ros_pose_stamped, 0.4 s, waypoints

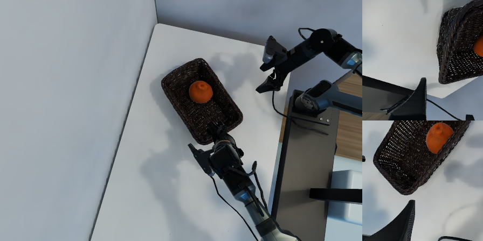R 200 -297 190, 48 33 -81, -4 -92 -40, 99. L 274 -77 167, -5 -44 -90, 76 -60 25, 80. Camera 368 105 1066, 6 -22 -97, -97 -25 -1
right_pose: {position: {x: 0.2000, y: -0.2972, z: 0.1904}, orientation: {x: -0.948, y: 0.070, z: -0.241, w: 0.193}}
right_gripper: {position: 0.0991}
left_pose: {position: {x: 0.2735, y: -0.0766, z: 0.1672}, orientation: {x: 0.886, y: 0.405, z: -0.117, w: 0.195}}
left_gripper: {position: 0.0797}

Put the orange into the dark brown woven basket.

right_pose: {position: {x: 0.2000, y: -0.2972, z: 0.1906}, orientation: {x: -0.948, y: 0.069, z: -0.241, w: 0.194}}
right_gripper: {position: 0.0996}
left_pose: {position: {x: 0.2734, y: -0.0700, z: 0.1691}, orientation: {x: 0.888, y: 0.404, z: -0.114, w: 0.187}}
left_gripper: {position: 0.0802}
